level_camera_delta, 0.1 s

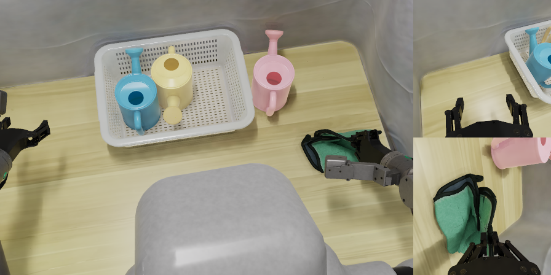R 331 1053 447, -24 70 67, -4 -70 72, 9. L -371 958 444, 7 60 80, 100 -1 -8, 72. Camera 1151, 0 92 40, 100 0 0

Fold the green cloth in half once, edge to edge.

R501519470507497499491
